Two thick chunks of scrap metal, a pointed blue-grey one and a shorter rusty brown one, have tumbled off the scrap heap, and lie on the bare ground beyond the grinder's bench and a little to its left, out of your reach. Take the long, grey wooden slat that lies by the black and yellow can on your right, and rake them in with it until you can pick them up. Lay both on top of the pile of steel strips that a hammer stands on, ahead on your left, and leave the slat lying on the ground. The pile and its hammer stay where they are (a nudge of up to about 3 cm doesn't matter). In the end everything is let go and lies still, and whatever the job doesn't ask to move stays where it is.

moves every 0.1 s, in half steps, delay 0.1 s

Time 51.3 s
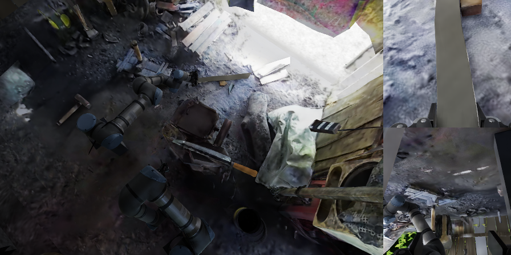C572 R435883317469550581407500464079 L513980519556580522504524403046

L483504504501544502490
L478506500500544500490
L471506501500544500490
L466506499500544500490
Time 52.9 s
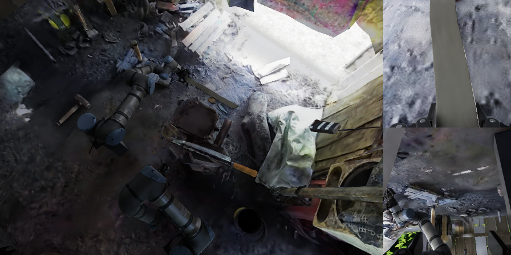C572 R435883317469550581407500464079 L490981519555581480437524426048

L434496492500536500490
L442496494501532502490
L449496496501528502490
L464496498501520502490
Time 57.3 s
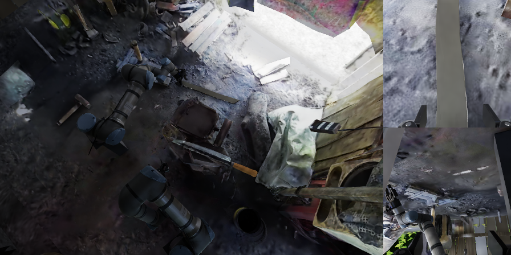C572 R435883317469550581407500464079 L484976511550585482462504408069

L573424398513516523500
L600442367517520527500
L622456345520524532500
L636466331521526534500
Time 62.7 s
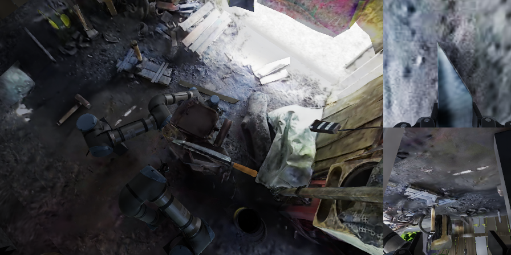C572 R435883317469550581407500464079 L540986438499600500429499430041

L485410517501494497490
L465388537501484497490
L446370552501476497490
L420368575501460497490
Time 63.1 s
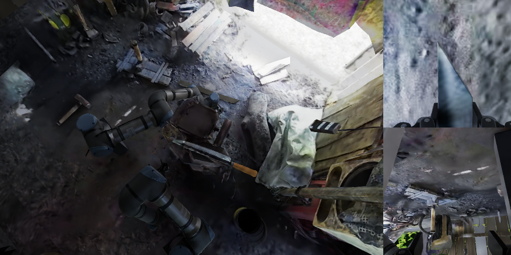C572 R435883317469550581407500464079 L537975441499600500432499427041

L398370595501446497490
L376386615502426499490
L357400631500410500490
L343416645500396500490
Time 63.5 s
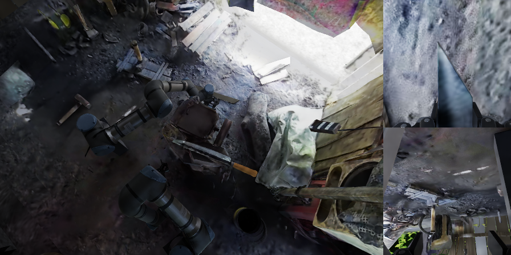C572 R435883317469550581407500464079 L525960453500600500451500413041

L334428654500388500490
L327438658500384500490
L326446660502382499490
L326460660502386499490
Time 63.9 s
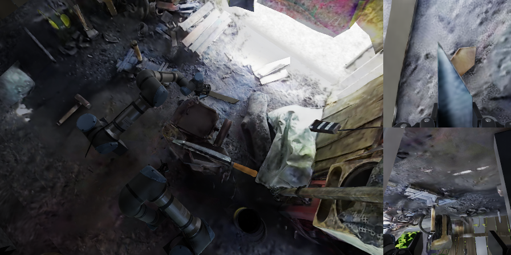C572 R435883317469550581407500464079 L505952471500600499496499400041

L326472660502390499490
L329488660500396500490
L329500660500402500490
L329508660500406500490
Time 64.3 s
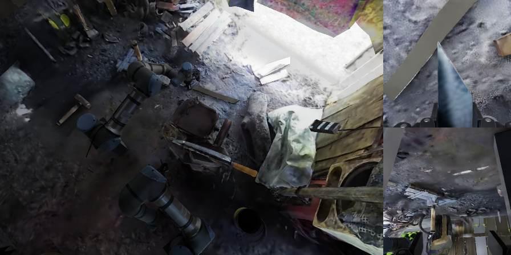C572 R435883317469550581407500464079 L484949490500600499541499409041

L330512659500408500490
L329516657502410499490
L331520656500412500490
L342536644500420500490
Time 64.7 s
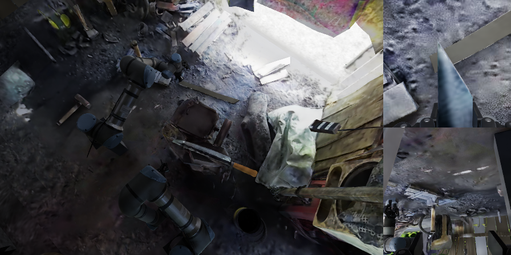C572 R435883317469550581407500464079 L464950510500600500572500431041

L353548631500426500490
L376570603500442500490
L398590581500456500490
L427602553500472500490
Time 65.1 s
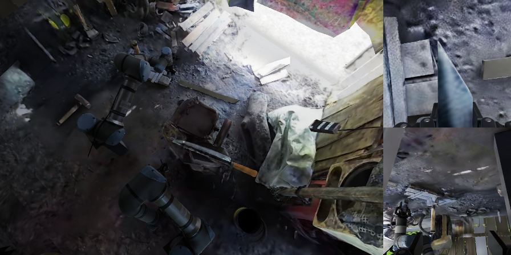C572 R435883317469550581407500464079 L447955525500600500589500454041

L449608535500484500490
L469598522500492500490
L481586511
L489568505
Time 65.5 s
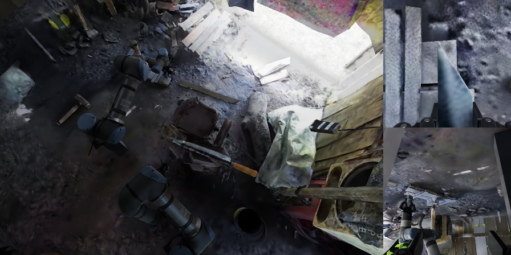C572 R435883317469550581407500464079 L441967529500600500592500460041

L494554502
L497536502500500500517
L498524501500500500517
L498516501500500500517
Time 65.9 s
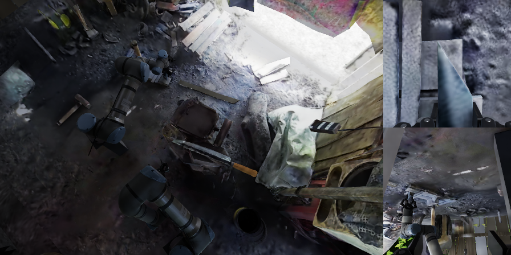C572 R435883317469550581407500464079 L441972529500600499592500460041

L500510500500500500517
L499508498500500500516
L498508497
L498508497
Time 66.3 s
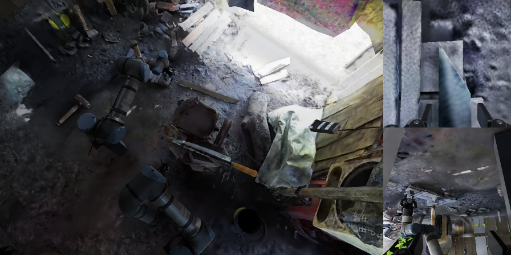C572 R435883317469550581407500464079 L441973529500600500592500460058

L499506498
hold
hold
hold
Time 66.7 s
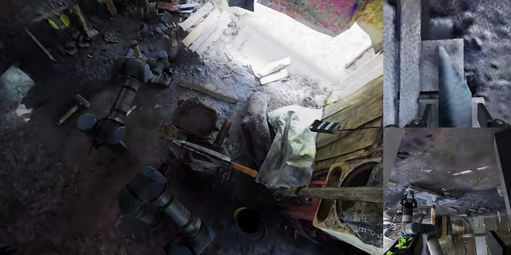C572 R435883317469550581407500464079 L440974529500600499592500460058

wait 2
L502480499
L503462501
L517432493
L531406488
L560392471500506500500
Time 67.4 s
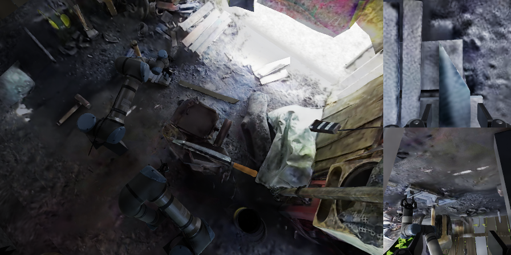C572 R435883317469550581407500464079 L441969529500600500592500460058

L584386456500510500500
L610402434500530500500
L626420415500550500500
L638452394500578500505
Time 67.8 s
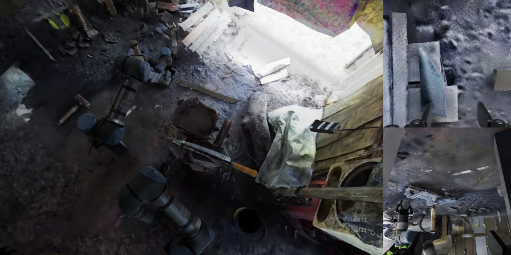C572 R435883317469550581407500464079 L452957524500600500589500454058

L644478381500600500505
L646498370500618500507
L648512363500628500507
L649518360500634500506
